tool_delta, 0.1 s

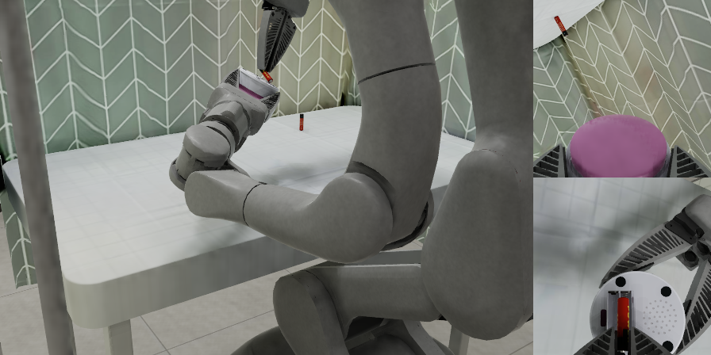R 0 205 1154, -31 89 -32, -65 -45 -62, 8. L -20 243 1117, 23 -13 96, -87 -46 15, 80. Camera 427, 0 36 93, 100 -1 0

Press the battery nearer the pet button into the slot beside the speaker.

R498502507500500500492 L500500500500500500460
